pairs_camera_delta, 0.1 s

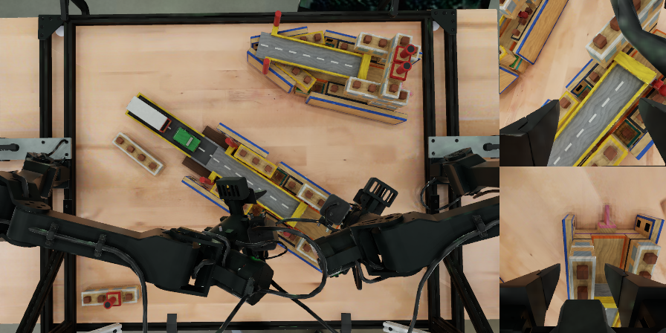R 201 110 718, 0 2 100, -55 84 -2, 53. L 27 81 667, 57 -33 75, 22 94 25, 60. Camera 851, 0 -2 -100

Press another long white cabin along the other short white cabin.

R: position x=+6 y=-18 z=-33 rotation rx=-2.2 ry=-9.2 rz=-4.3 grip=+1 | L: position x=-45 y=-38 z=+2 rotation rx=+2.9 ry=-11.4 rz=+8.2 grip=-1
